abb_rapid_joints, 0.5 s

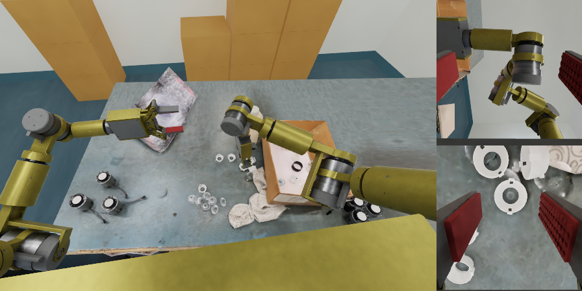R joints -55 101 -149 70 20 -104 -36, 472 -184 64, 2 -13 -99, -100 -8 -1, 49. L joints -113 -85 108 -89 -96 72 -21, 478 49 360, 0 -100 1, 1 1 100, 81. Torso joints 284. Base. Head -8 55. Camera 64 -8 794, 57 -8 -82, -14 -99 1
T_ROB_R: MoveAbsJ [-54.6,100.8,-148.8,70.3,19.9,-103.9,-35.8], vmax, fine, tool0;
T_ROB_R: g_MoveTo 48.6;
T_ROB_L: MoveAbsJ [-112.8,-84.9,107.8,-89.3,-95.9,72.1,-20.6], vmax, fine, tool0;
T_ROB_L: g_MoveTo 80.6;
Set_torso [283.7];
Set_base [0.0,0.0,0.0];
Set_head [-7.9,54.8];

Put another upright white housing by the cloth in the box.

T_ROB_R: MoveAbsJ [-55.8,100.8,-149.5,67.4,18.9,-100.3,-36.2], vmax, fine, tool0;
T_ROB_R: g_MoveTo 49.5;
T_ROB_L: g_MoveTo 81.0;
Set_head [-7.8,54.7];
